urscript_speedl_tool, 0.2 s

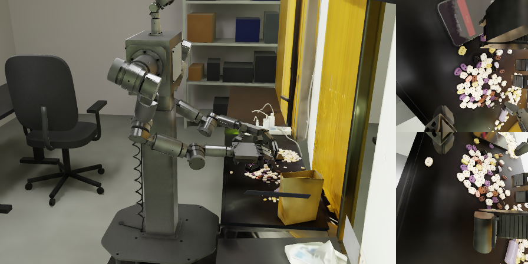R 235 794 1740, 7 87 48, -90 -16 41, 124, tips -60 -28 152, -100 -166 147, -80 -192 142, -6 -90 64. L 265 785 1864, -25 87 -43, 97 23 -10, 124, tips -62 50 146, -94 190 127, -72 216 121, -11 105 32. Base. Camera 856, 0 34 94, 100 0 0

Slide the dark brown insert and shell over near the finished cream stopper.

speedl(in_tool([0.013, -0.007, 0.028, -0.10, 0.07, 0.00]), a=5) # right
rq_move(0) # right
set_thumb([0.000, 0.000, 0.000]) # right
set_index([0.000, 0.000, 0.000]) # right
set_middle([0.000, 0.000, 0.000]) # right
set_ring([0.000, 0.000, 0.000]) # right
speedl(in_tool([0.049, -0.002, 0.076, 0.05, 0.03, -0.04]), a=5) # left
rq_move(10) # left
set_thumb([0.000, 0.000, 0.000]) # left
set_index([0.000, 0.000, 0.000]) # left
set_middle([0.000, 0.000, 0.000]) # left
set_ring([0.000, 0.000, 0.000]) # left
set_base([0.000, 0.000, 0.00])
